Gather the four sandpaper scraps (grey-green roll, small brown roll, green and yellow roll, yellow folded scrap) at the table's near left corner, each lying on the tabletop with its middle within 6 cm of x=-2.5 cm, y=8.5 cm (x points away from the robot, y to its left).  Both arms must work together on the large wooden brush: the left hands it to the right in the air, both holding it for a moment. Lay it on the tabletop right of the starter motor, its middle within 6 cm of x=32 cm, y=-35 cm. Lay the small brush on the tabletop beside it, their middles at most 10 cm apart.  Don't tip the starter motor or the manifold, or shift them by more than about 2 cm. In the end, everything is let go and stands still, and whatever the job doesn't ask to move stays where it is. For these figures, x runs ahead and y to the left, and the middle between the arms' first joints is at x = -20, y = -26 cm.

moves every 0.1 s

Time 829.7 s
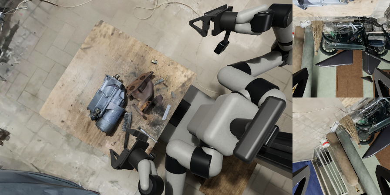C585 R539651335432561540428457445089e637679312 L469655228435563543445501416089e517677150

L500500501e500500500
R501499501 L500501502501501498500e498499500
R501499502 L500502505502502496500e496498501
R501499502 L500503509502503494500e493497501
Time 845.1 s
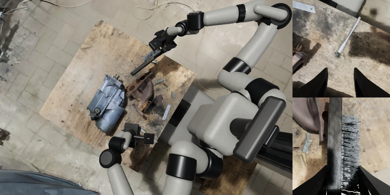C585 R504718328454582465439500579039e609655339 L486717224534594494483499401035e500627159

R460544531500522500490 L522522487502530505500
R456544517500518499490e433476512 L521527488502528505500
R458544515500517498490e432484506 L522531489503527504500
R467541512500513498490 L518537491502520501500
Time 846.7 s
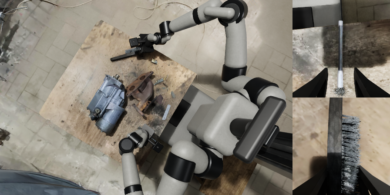C585 R481749340446582483471501596039e571651340 L495743218521597485440500420035e495643161

hold
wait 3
R500500500500500500524 L500505499500500500495
R500500500500500500524 L501510499500501500495
R503496501500500500522e495488499 L501514499
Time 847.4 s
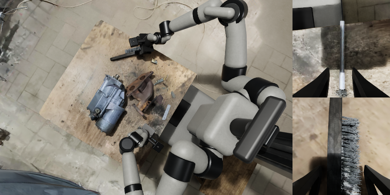C585 R481749340445582483471501596059e571650340 L496745218521597484440500420030e495644161

R507493501500500499505e497483499 L500517498
R512481503 L500516499
R515471504 L500514500
R520467510 L499511500
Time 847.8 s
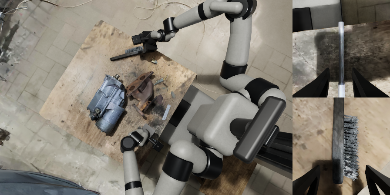C585 R486741341445582483472501596061e574642341 L497750217521596484439500421030e494648161

R522469509 L498509500
R516477505e518479499 L498507501
R510485502e509484498 L498505501e499498503
R504493499 L498503500e499496503
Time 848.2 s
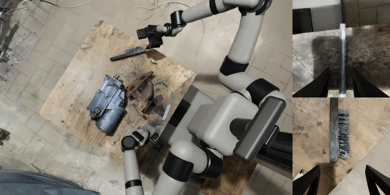C585 R491733344445582485473499596061e581635341 L497752217522596484439500420030e494650162

R501498497 L494500501
R502502498 L495500501
R502502497 L496500501
R502502497 L496500501
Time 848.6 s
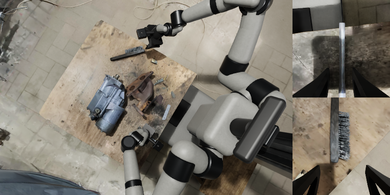C585 R491732344445582485472499596061e582634340 L497752217522596484439500420030e493649162

R502502497 L497501500
R502502498 L499501500
R502501499
hold
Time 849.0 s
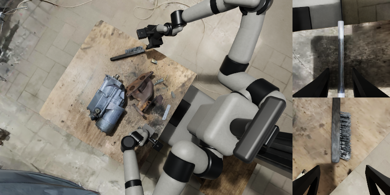C585 R491732344445582484472500596061e582634340 L496752217521596484439500420030e493649162

hold
L499500501500500501494
L499500501500500501494
L499500500500500500488
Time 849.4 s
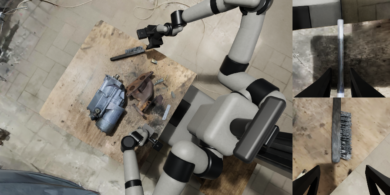C585 R491732343445582484472500596061e582634340 L496752217521597484440500420022e493649162

L500500500500500500488
L501500500500500500489
L501500500500500500492
L500500499500500500494
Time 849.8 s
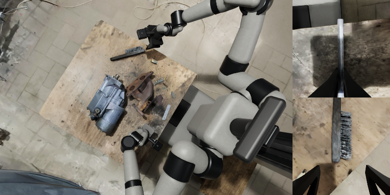C585 R491732343445582484472500596061e582634340 L496752217520597484440500420006e494649162

L500500499500500500495
L500500500500500500495
L500500500500500500495
L500500500500500500504
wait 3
R504498503 L500493500
R509496506500498500500 L500487500
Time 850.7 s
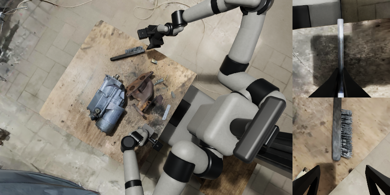C585 R493733344446582483471501596061e584634340 L496751218520597484440500420006e494647162

R520488514501495499500 L500468500
R528481521502492498500 L501454500
R536475529503490497500 L500441502500499500500
R541471532503489497500 L499436505
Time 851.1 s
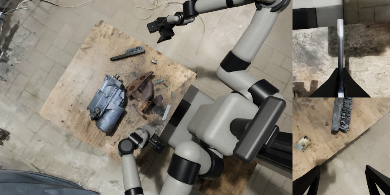C585 R509728353454586478459502591061e594629339 L496733219521597486441501419006e497637161

R542468533503488498500 L498444525499493500500
R538465532503487499500e523476486 L496456544499487501500
R535467534504488499500e515477486 L498476562501483501500
R533470534505490499500 L500490567501482500500e475519525
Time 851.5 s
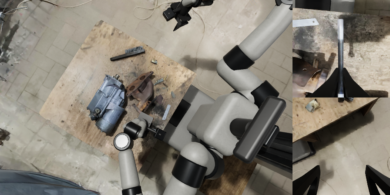C585 R526719364462588472444502583061e602621335 L495719237523597489460500409006e495635164

R531476527504491499500 L503497570501482499500e471522534
R528480525504493498500 L498496570501482500500
R521484520503494499500 L497494572501483500500
R518487517503495499500 L498497569500483499500
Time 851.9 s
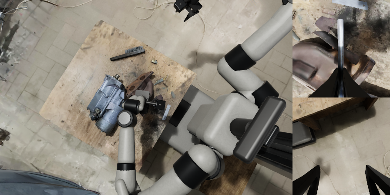C585 R537712372467590471436501577061e603616332 L493719264525597496487500401006e484645179

R512491512502497499500 L495497569501484499500
R507492509 L493497568501485499500e484516554
R503494506 L488497566500486499500e488511556
R502496505 L484496566500487499500
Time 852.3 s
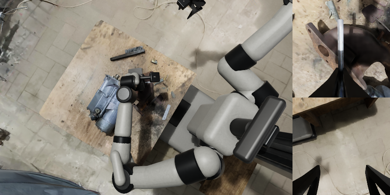C585 R540711374468590471434501575061e604615331 L487719291524597503510500401006e478653199

R500497504 L480497565501489498500
R500497503 L475498561500490498500
R500497503 L475513555500492499500e506508556
R500497503 L479528550500493499500e512510556
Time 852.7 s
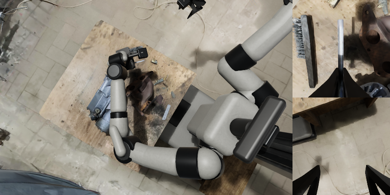C585 R540711374468590471434501575061e604615331 L475719312524597507525500403006e478658219

R500498502 L489542533500497499500
L500550521501499499500
L506551508
L505547502
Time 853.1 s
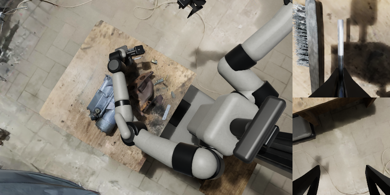C585 R540710375468591472434500575061e604615331 L470740321523597508530500405006e483667232

L505535501
L506527502
L505516503
L504510503
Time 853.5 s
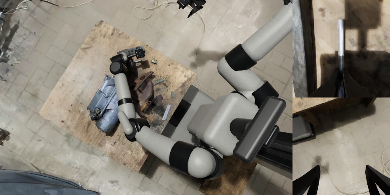C585 R540710375468591472434500575061e604615331 L471750321523597507529500404006e485671235

L503505502
L502502501
L503500501
L503500501
L502500501
L502500501
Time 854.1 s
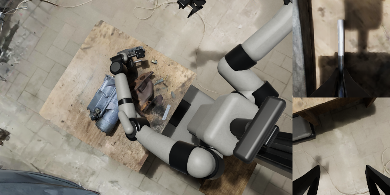C585 R540710375468591472434500575061e604615331 L471751321524597507529500404006e485672235

L502500501
hold
hold
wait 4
L500500500500500500528
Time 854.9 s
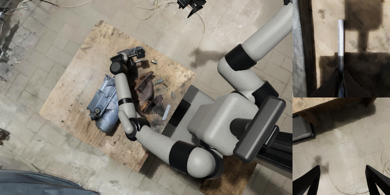C585 R540710375468591472434500575061e604615331 L472751321524597508529500404010e485672235

L500500500500500500528
L500500500500500500518
hold
hold
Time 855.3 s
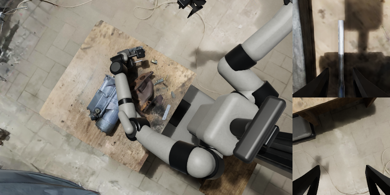C585 R540710375468591472434500575061e604615331 L472751321524597508529500404032e485672235

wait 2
L500493500
L500486500
L511473500499506502500
L518463500498512505500
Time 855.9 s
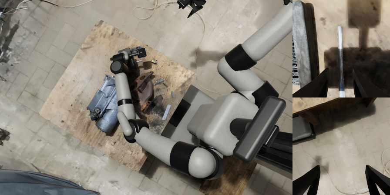C585 R540710375468591472434500575061e604615331 L475745321523597507523501403032e484670234

L533473502498521508500
L542487502499526511500
L546498500499527511500
L545498502500526510500
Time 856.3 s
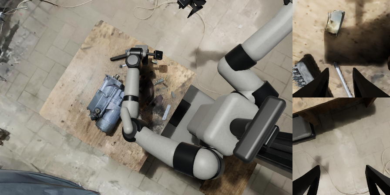C585 R540710375468591472434500575061e604615331 L492741322512599500489501401032e484665235

L535496504501523510500e505487512
L531497504502520509500e505487511
L522502504502515507500
L517507503502512505500
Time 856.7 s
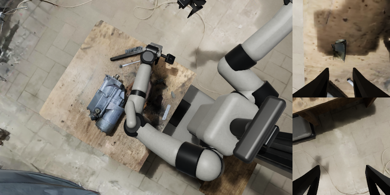C585 R540710375468591472434500575061e604615331 L504741324502600500464501407032e486662239

L509510501501506503500
L502510499
L498507499
L499504498
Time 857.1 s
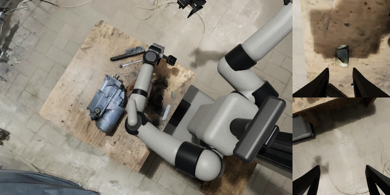C585 R540710375468591472434500575061e604615331 L505743324500600501461501408032e487663240

L501502499
hold
hold
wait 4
L500506499500500500510
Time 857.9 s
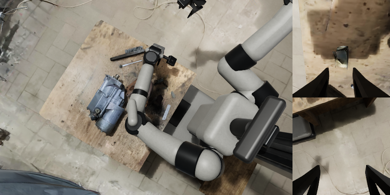C585 R540710375468591472434500575061e604615331 L505744324500600500461500408034e487664240

L500511498500500500510
L500515498500500500506
L499516498
L500514499
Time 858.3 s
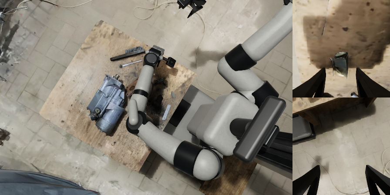C585 R540710375468591472434500575061e604615331 L505750323499600501461501408041e488666240

L501511500
L501507500
L501504500
L501502499
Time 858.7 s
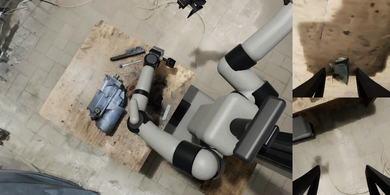C585 R540710375468591472434500575061e604615331 L505752323500600501462501408041e489667241

hold
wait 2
L500501500500501500495
L500501500500501500495
L500501499500500500492
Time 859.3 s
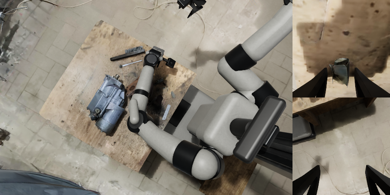C585 R540710375468591472434500575061e604615331 L505752323500600501461501408035e489667241

L500500500500500500492
L500500500500500500492
L500500500500500500492
L500500500500500500492
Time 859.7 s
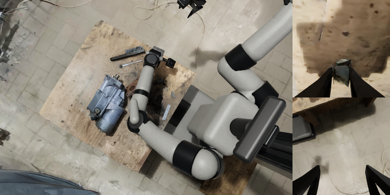C585 R540710375468591472434500575061e604615331 L505752323500600501461500408024e489667241

L499500500500500500492
L499500500500500500492
L500500500500500500495
L500493500500500500506
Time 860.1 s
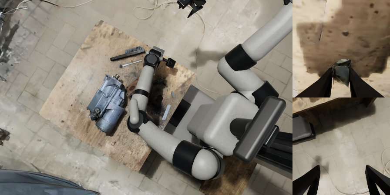C585 R540710375468591472434500575061e604615331 L505752323500600501461501408023e488667240

L500486500
L500468500
L498452500
L494438499
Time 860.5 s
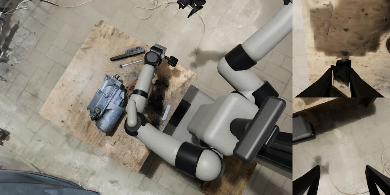C585 R540710375468591472434500575061e604615331 L507739323501600501459501409023e486661237

L492434492
L486445471499496501500
L481457454499494501500
L476480438498493501500e488461443
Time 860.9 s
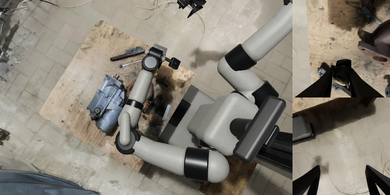C585 R540710375468591472434500575061e604615331 L504719311501600502461502408023e481648224

L475494432498493501500e494465440
L475498431499493501500
L476496433500492500500
L477497433500493500500
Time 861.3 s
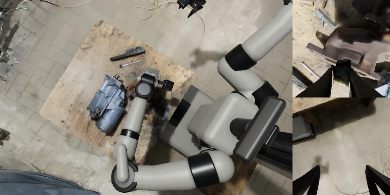C585 R540710375468591472434500575061e604615331 L496718284501600501469501405023e481637200

L478498432499494501500
L478498433500494501500
L478497434500493501500
L477497433500493501500
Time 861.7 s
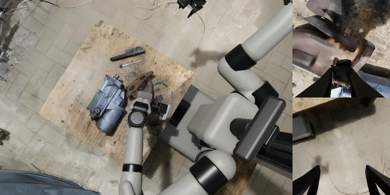C585 R540710375468591472434500575061e604615331 L489719257501600500476501403023e492628177

L478497433500494501500
L479497433500494502500
L480497434500494502500
L480497434500494501500
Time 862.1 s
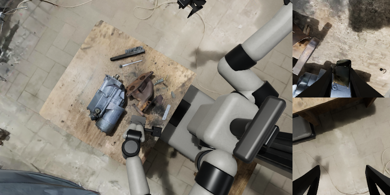C585 R540710375468591472434500575061e604615331 L483719231501600501482501402023e508621161

L479497433500493501500
L478498431499493501500
L481499433500494501500
L482512438500494501500
